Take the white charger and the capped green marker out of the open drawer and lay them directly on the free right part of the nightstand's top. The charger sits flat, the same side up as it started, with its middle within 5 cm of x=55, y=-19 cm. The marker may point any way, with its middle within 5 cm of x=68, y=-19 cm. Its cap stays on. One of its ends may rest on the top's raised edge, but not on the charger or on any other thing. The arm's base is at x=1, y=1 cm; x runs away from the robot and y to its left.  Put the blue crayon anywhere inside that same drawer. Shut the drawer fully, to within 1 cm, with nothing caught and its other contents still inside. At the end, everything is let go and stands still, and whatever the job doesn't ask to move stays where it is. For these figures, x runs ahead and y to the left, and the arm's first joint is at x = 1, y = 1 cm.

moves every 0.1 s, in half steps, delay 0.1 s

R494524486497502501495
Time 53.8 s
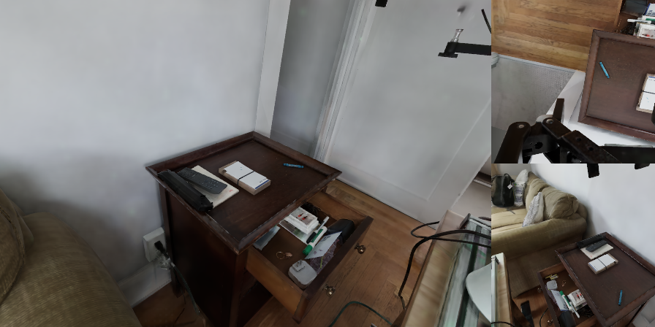C531 R579490413510597523438524425088e629426290

R488550471497504501495
R482572459497504503500
R476582450496504505500
R475584446498506506500
R480560456500504506500
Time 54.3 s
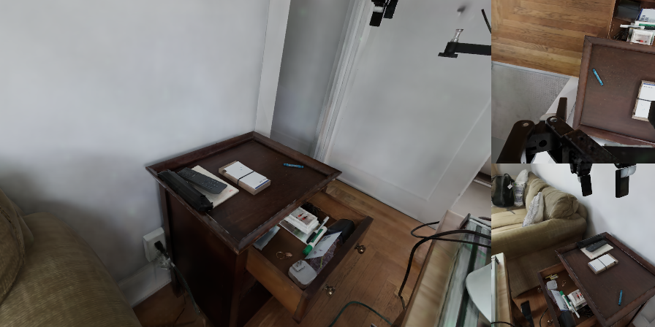C531 R577502407511597519437522425083e629426290

R479558454500504508500
R480560452500506508500
R478570445497506510500
R481556454500506508500
R479558454500506508494
